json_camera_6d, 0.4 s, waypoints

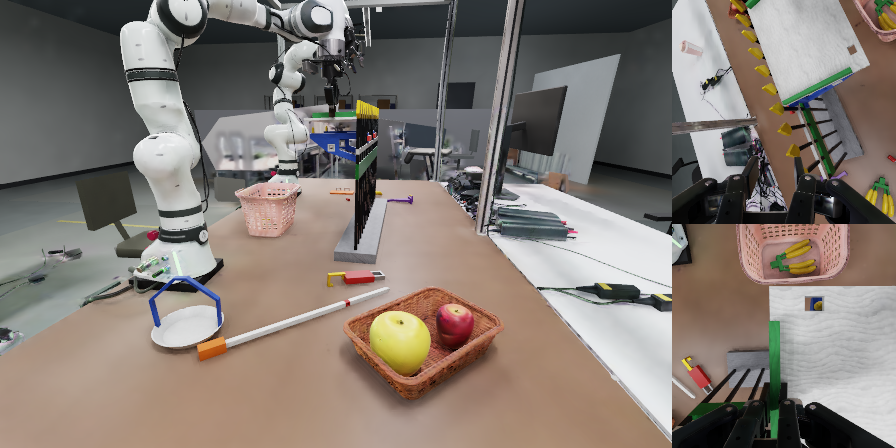R -12 -395 1115, 1 95 32, 21 -31 93, 11. L 100 -716 1431, 32 94 -11, -72 31 63, 39. Camera 454, 0 -95 -32
{"right": {"position": [-0.012, -0.395, 1.115], "rotation": [-0.978, -0.054, 0.203, 0.210, -0.313, 0.926], "gripper": 0.011}, "left": {"position": [0.100, -0.716, 1.431], "rotation": [-0.623, 0.121, -0.773, -0.716, 0.310, 0.626], "gripper": 0.039}}

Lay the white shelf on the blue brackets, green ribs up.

{"right": {"position": [-0.005, -0.383, 1.150], "rotation": [-0.984, -0.050, 0.173, 0.179, -0.380, 0.908], "gripper": 0.000}, "left": {"position": [0.100, -0.716, 1.431], "rotation": [-0.622, 0.122, -0.774, -0.717, 0.310, 0.625], "gripper": 0.040}}
